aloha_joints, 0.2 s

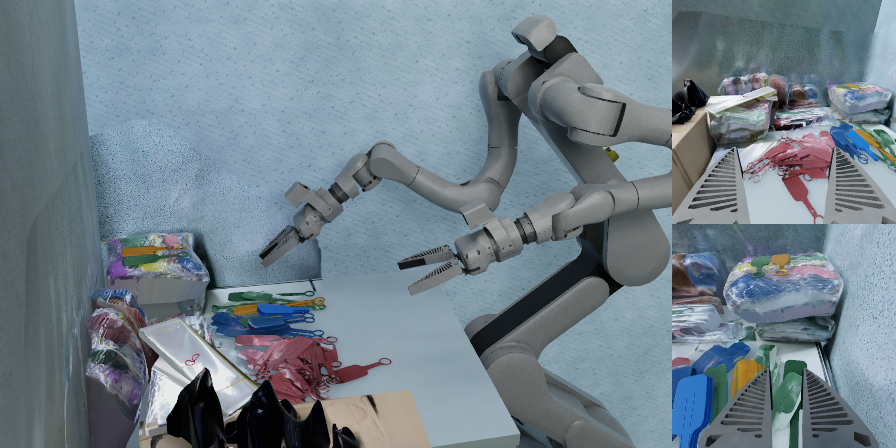R joints -48 12 -3 -120 -33 -71 24, 620 -181 116, 75 6 -66, 8 -100 1, 40. L joints 128 -3 -9 -163 -5 16 -6, 337 257 242, 93 -1 -37, -2 -100 -2, 119. Camera 641 1722 900, -10 -93 -34, -99 11 0
[2.240, -0.045, -0.157, -2.853, -0.085, 0.288, -0.111, 0.99, -0.845, 0.217, -0.051, -2.092, -0.579, -1.235, 0.427, 0.34]

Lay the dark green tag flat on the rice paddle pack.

[2.240, -0.045, -0.157, -2.853, -0.085, 0.288, -0.111, 0.99, -1.025, 0.266, -0.054, -2.179, -0.588, -1.191, 0.375, 0.36]
